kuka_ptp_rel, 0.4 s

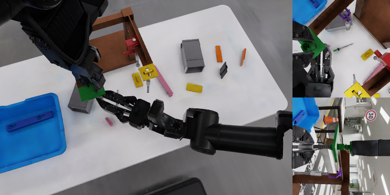R joints -36 -31 82 -82 -41 -28 -12, 488 77 202, 68 73 1, 73 -68 0, 13. L joints -119 8 -125 -63 133 75 6, 491 78 308, 1 -1 -100, -65 -76 0, 22. Camera 227 17 817, 33 -11 -94, -32 -95 0

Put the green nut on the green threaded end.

R: PTP_REL {A1 -0.01, A2 -0.03, A3 0.05, A4 -0.04, A5 0.01, A6 0.08, A7 -0.09}
R: GRIP(0.0)
L: PTP_REL {A1 0.64, A2 0.02, A3 -0.11, A4 -0.19, A5 -0.05, A6 -0.70, A7 0.34}
L: GRIP(0.0)
